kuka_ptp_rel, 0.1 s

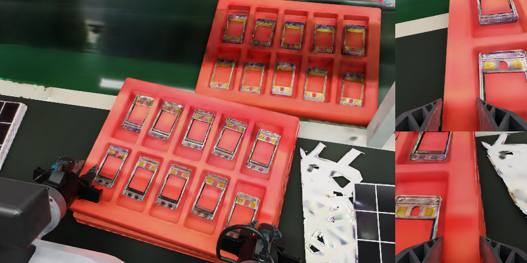R joints -104 -21 23 -134 54 -18 -66, 218 -195 58, 73 -4 -68, -11 -99 -6, 27. L joints 99 -22 -31 -133 -55 6 61, 273 195 61, 74 2 -67, -11 -98 -15, 28. Camera 30 -194 849, 41 19 -89, 21 -97 -11

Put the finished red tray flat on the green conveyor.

R: PTP_REL {A1 -0.01, A2 0.70, A3 0.07, A4 -1.12, A5 0.10, A6 0.18, A7 -0.49}
R: GRIP(0.0)
L: PTP_REL {A1 -0.04, A2 0.53, A3 -0.17, A4 -0.91, A5 -0.52, A6 0.25, A7 0.40}
L: GRIP(0.0)
